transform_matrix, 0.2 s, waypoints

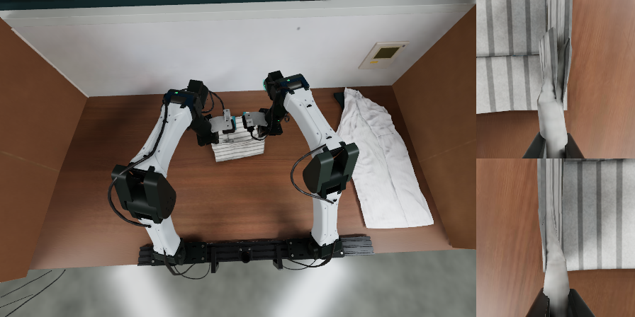R 411 -72 162, -8 32 -94, 99 13 -4, 11. L 388 99 172, 1 -33 -95, -98 -18 6, 12. Camera 62 26 804, 37 -1 -93, -4 -100 -1
right matrix: -0.112 0.990 -0.082 0.411 0.939 0.132 0.318 -0.072 0.326 -0.042 -0.944 0.162; gripper: 0.011
left matrix: 0.189 -0.982 0.006 0.388 -0.928 -0.181 -0.326 0.099 0.322 0.056 -0.945 0.172; gripper: 0.012

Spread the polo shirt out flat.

right matrix: -0.120 0.991 -0.060 0.412 0.932 0.133 0.337 -0.070 0.342 -0.016 -0.940 0.175; gripper: 0.000
left matrix: 0.176 -0.983 0.045 0.390 -0.921 -0.180 -0.346 0.098 0.348 0.020 -0.937 0.189; gripper: 0.000
